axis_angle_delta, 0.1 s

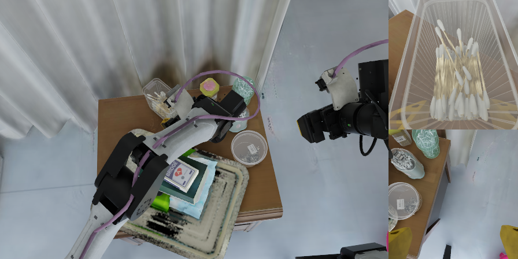R 312 -265 210, 50 17 -85, 33 -94 0, 86. L 432 63 33, 59 55 -59, 67 -74 0, 59. Camera 16 26 847, 41 -1 -91, -7 -100 -2

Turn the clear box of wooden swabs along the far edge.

right position: 0.0 0.0 0.0; rotation: 0.61 -0.59 0.53 0.1; gripper: 8.6
left position: 0.1 0.0 0.3; rotation: -0.97 -0.18 0.18 0.5; gripper: 5.0
